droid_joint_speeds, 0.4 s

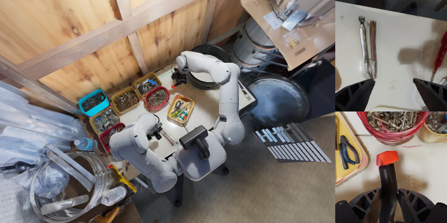R joints -150 64 109 -74 69 3 53, 489 -239 125, -2 16 -99, 100 -1 -2, 24. L joints 119 84 -108 -131 -26 -21 -22, 235 121 134, -13 -2 -99, -18 98 0, 56. Camera 27 151 1258, 26 -16 -95, -53 -85 0

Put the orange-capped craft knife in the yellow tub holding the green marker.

[0.36, -0.23, -0.12, -0.66, -0.11, -0.02, -0.17, 1.00, 0.00, 0.00, 0.00, 0.00, 0.00, 0.00, 0.00, 0.29]
